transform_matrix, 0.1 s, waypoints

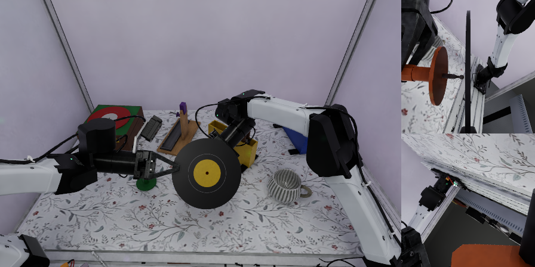R 269 6 160, -58 69 -43, -43 -71 -56, 20. L 197 77 231, 3 -98 -19, -68 -16 72, 3. Camera -166 -6 654, 76 3 -65, 3 -100 -2
right matrix: 0.693 -0.427 -0.581 0.269 0.144 -0.707 0.692 0.006 -0.707 -0.563 -0.428 0.160; gripper: 0.020
left matrix: 0.734 -0.679 0.034 0.197 -0.101 -0.159 -0.982 0.077 0.672 0.717 -0.185 0.231; gripper: 0.003

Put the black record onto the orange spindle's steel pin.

right matrix: 0.697 -0.418 -0.582 0.269 0.153 -0.707 0.690 0.006 -0.701 -0.570 -0.429 0.159; gripper: 0.000
left matrix: 0.702 -0.712 0.030 0.197 -0.079 -0.119 -0.990 0.075 0.708 0.692 -0.140 0.243; gripper: 0.000
